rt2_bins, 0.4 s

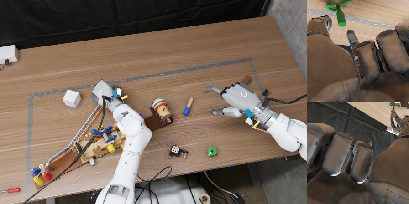R 480 -210 225, 43 45 -78, -86 -7 -51, 57, tips -69 -129 234, -66 -198 235, -30 -145 134, -9 -147 131, 10 -153 122. L 717 138 43, 47 -16 -87, 48 87 11, 30, tips -61 149 224, -61 190 225, -30 153 127, -9 155 123, 10 161 115. Camera 47 80 1131, 46 -9 -88, -19 -98 0

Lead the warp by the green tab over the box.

0 128 128 128 128 128 128 95 128 128 128 128 128 128 128 128 128 128 128 128 128 128 128 130 127 119 127 128 128 179 128 128 128 128 128 128 128 128 128 128 128 128 128 128 128
